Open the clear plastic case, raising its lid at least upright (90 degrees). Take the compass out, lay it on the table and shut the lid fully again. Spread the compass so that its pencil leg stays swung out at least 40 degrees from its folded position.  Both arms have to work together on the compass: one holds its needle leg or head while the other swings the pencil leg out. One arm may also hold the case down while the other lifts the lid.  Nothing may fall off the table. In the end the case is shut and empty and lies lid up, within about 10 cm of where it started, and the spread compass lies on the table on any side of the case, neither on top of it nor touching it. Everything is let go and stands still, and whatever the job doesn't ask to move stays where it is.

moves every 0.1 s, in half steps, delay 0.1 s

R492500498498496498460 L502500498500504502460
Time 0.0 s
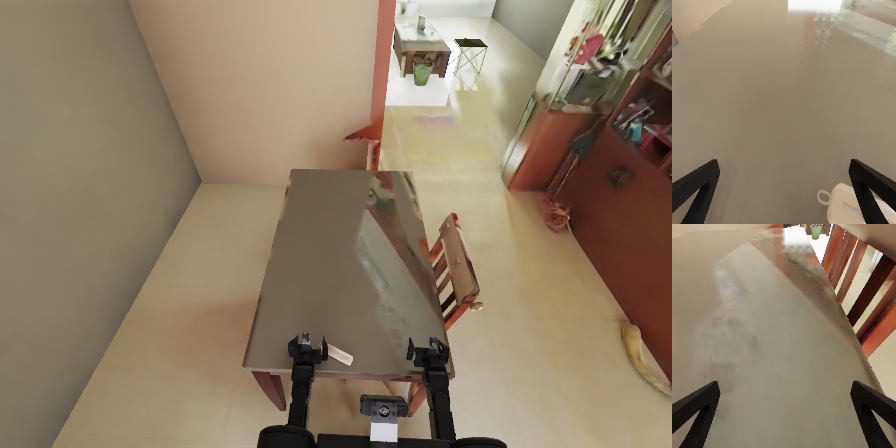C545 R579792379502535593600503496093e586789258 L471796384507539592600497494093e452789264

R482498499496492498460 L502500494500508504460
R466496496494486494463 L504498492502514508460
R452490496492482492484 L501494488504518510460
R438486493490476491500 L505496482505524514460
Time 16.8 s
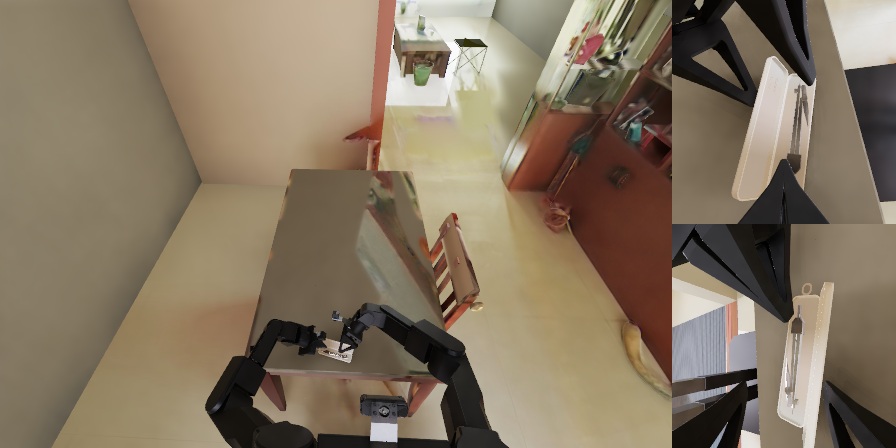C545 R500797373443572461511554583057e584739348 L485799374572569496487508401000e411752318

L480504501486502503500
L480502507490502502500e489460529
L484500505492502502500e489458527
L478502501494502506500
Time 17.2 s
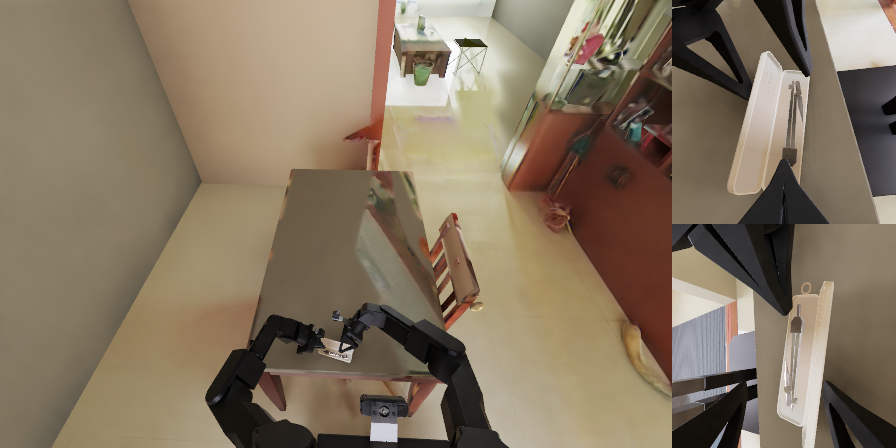C545 R500797374443572461512554583057e584739348 L484800374571570490484502401000e410748322

L484500503
L490502498
L492498500
L494498500
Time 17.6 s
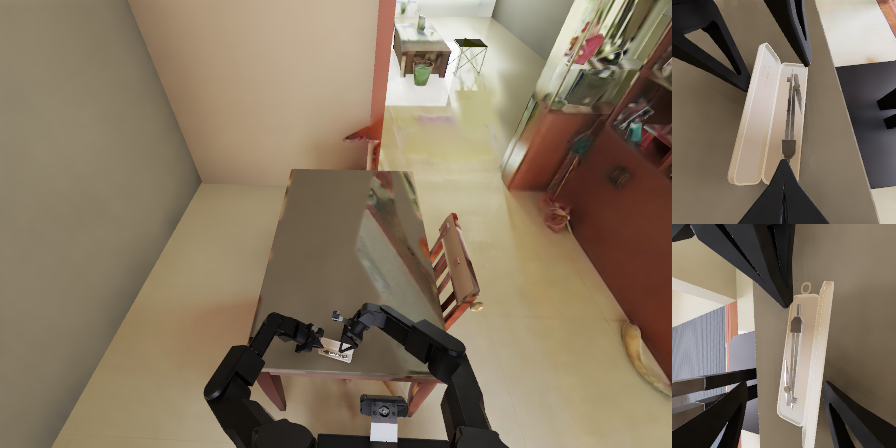C545 R500797374443572461512554583057e584739348 L483800374570570489484501401000e410746323

L494498500
L494498500
L494498500
L494498500
L492500500
L492500500
L496500500
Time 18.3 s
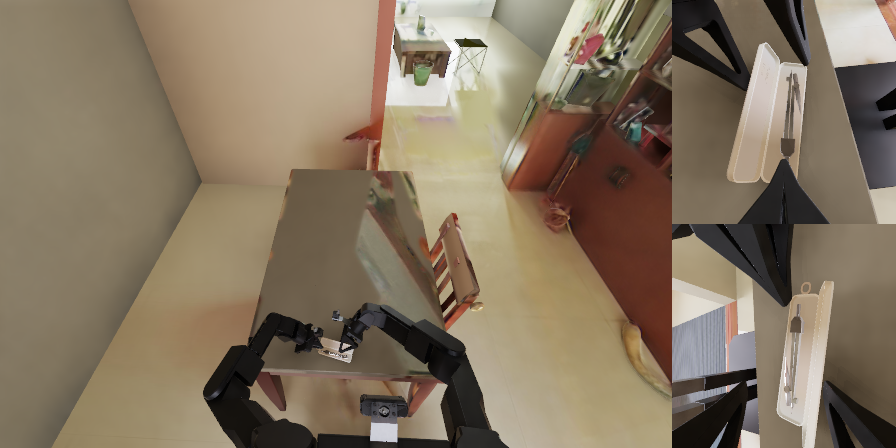C545 R500797374443572461512554583057e584739348 L482800374570571489484500401000e410746323

hold
hold
R498496496 L500502500500502500514
R496494490 L502506500500506500513
R495492488 L504512500500510500512
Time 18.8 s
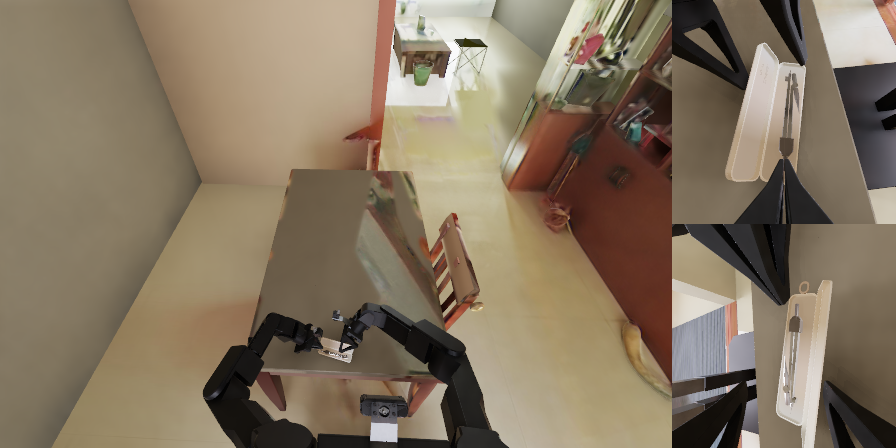C545 R501797374443573461513554583057e585739348 L481801373569571487482500402011e410745325

R491490484 L510510502500510498500e509480526
R491492486 L516504503502508498500e505474528
R493494488 L504510500502508506500
R496498492 L502514498
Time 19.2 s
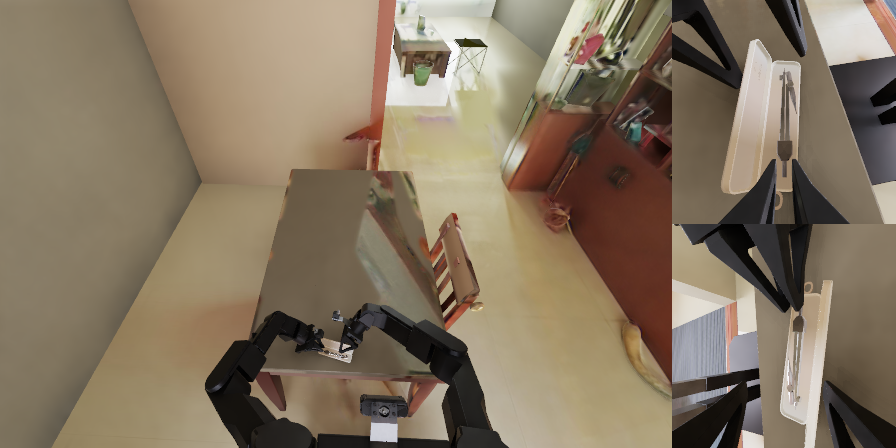C545 R500796373443572461513554583057e586739348 L483802374570570484477500403012e411743327

R496498492 L502512498
R496498492 L504508498e498488508
R496498492 L502506498e498486508
R496498492 L498502496
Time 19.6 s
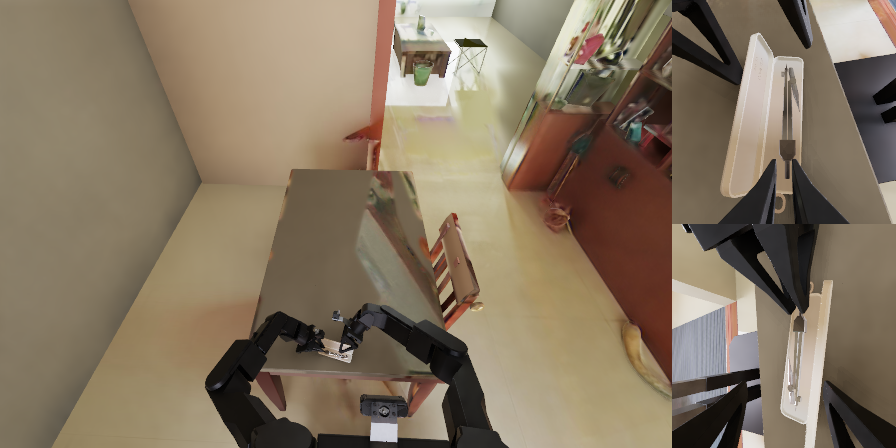C545 R500796373443572461513554583057e586739348 L483804373568571483477500403012e411742328

R494498492 L498496502
R496498494 L500496502
R496500496 L502496502
R496500496 L500496502
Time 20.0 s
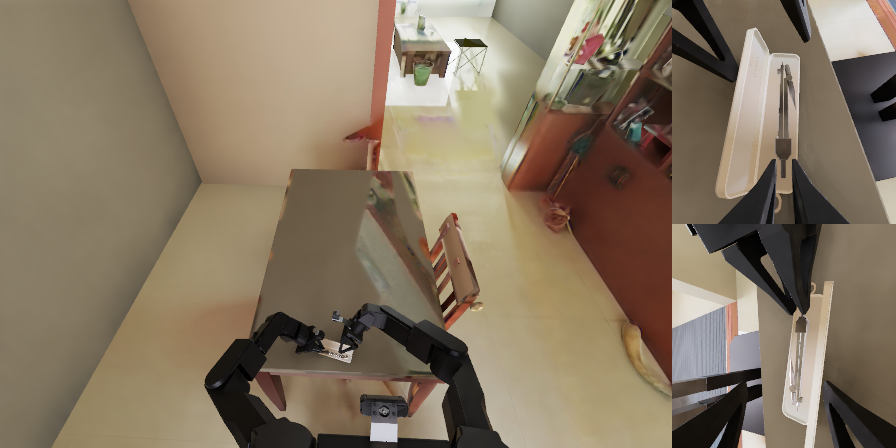C545 R500796372443572461512554583057e586739348 L483804373569571484477500403012e411741329

R496500496 L500496502
R496500496 L500496502
R496500496 L500496502
R496500496 L500496502
R496500496 L500496502
R496500496
R498500496
R498500496
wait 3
L502498502
L504498502
L504498502
L504500500500502498500e501484512
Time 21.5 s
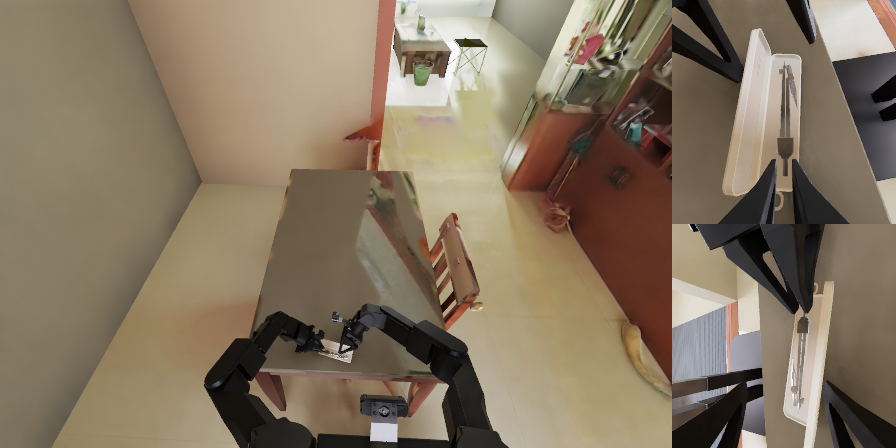C545 R500796372443572461512554583057e586739347 L483804374569571484477500403012e411740329

L504500500e501484512
L498502498
L500504496
L502502496
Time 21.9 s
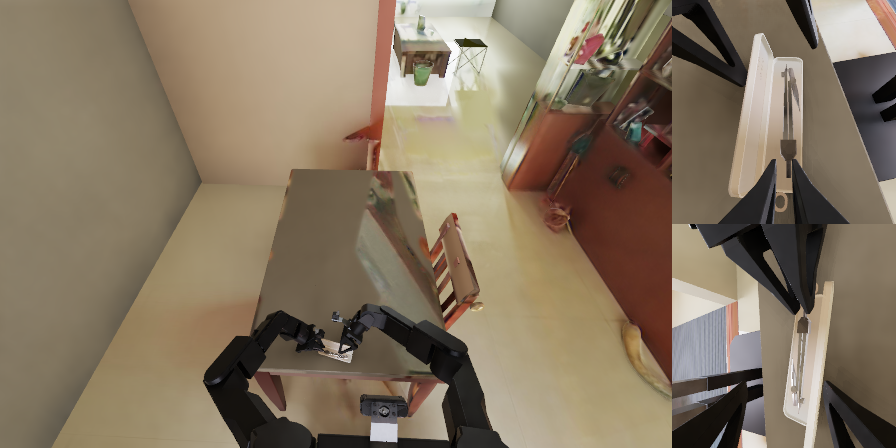C545 R500796372443572461512554583057e586739347 L483803374570570484477501403012e411739330

L500502496
L500502496
L500504496
L502504498
L502504496
L500504496
L502504496
L502504496
L502504496
L502504496
L502504496
L500504496
L500504494
L500504494
L500504494
L502504496
L502504496
L502504494
L502504494
L502504494
L502502494
L502504494
L502502494
L502504494
L502504494
L502502496
L502502496
L502504494
L502504494
L502504494
L502508494
L504512494
L504516494
L504518492
L504518490
L504520490e502494506
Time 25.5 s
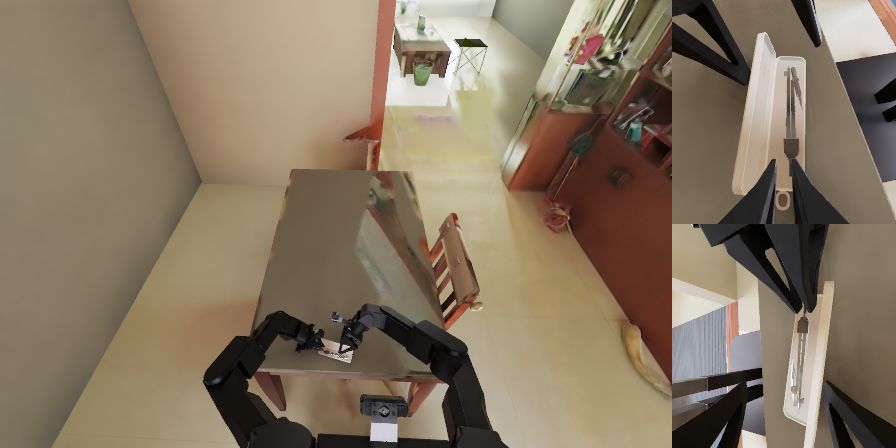C545 R500796372443572461512554583057e586739347 L484804375570570485477502403012e411738330

L504518490e502494506
L500514490
hold
hold
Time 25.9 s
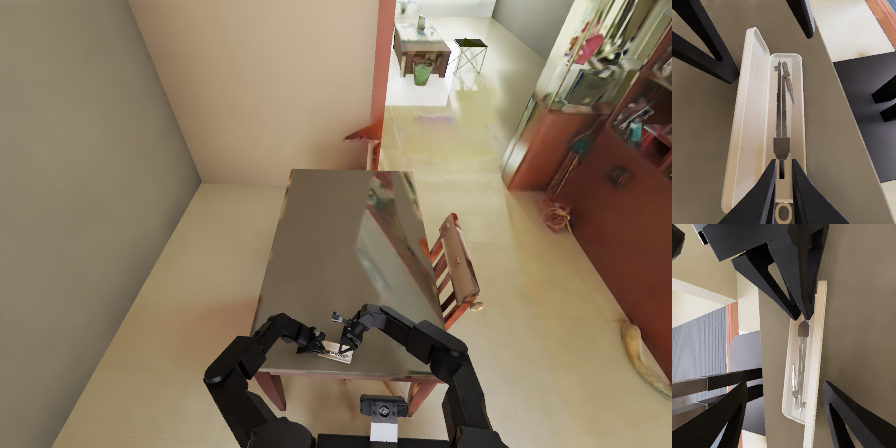C545 R500796372443572461512554583057e586739347 L484806373569570483476501403012e411738331

hold
hold
L500502502500498500488
L498502500500498500488
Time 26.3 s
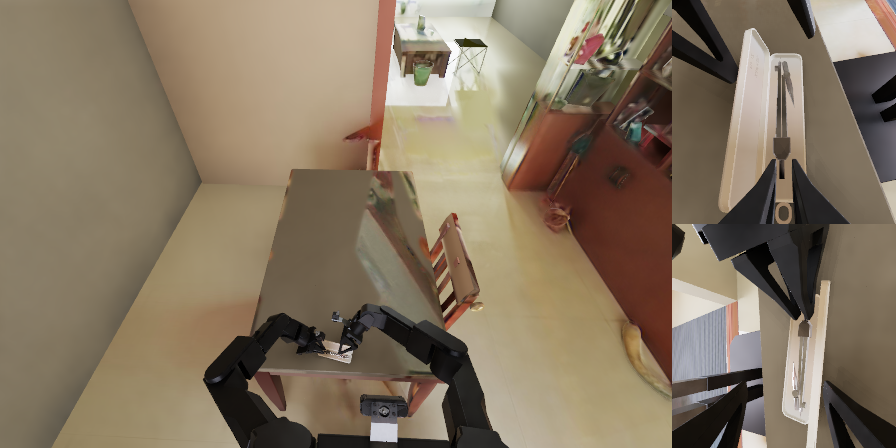C545 R500796372443572461512554583057e586739347 L484806373569570484476501403004e411738331

hold
hold
hold
R498498496
R498498492
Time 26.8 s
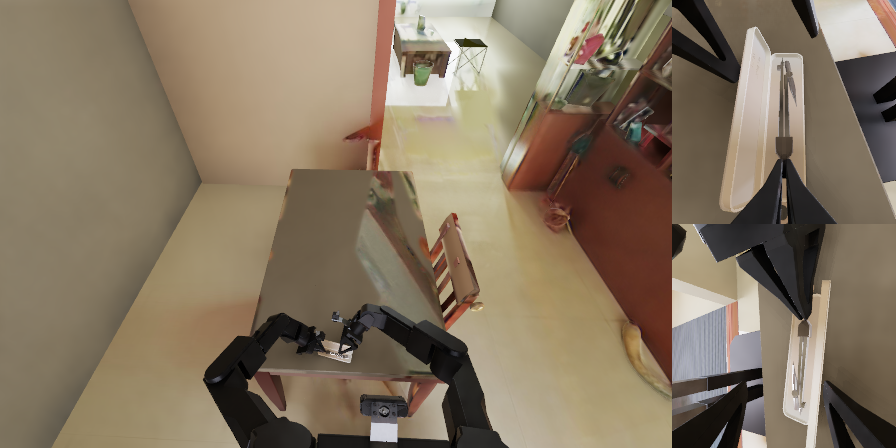C545 R500796372443572461512554583057e586740347 L484806373569570484477501403003e411738331

R495496488
R499496488
R504498492 L500494502
R506500496 L500486506
